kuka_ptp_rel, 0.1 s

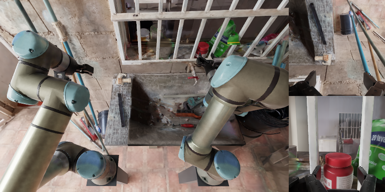R joints 64 -66 133 -241 -63 -182, 624 -322 280, 100 2 -8, 2 -100 0, 70. L joints 71 -127 113 -102 -83 -14, 367 352 414, 45 -2 -89, 3 100 0, 88. Camera -99 43 947, 53 2 -85, 0 -100 -2

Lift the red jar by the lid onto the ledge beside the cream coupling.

R: PTP_REL {A1 0.45, A2 0.33, A3 -0.82, A4 0.46, A5 -0.44, A6 0.04}
R: GRIP(71.0)
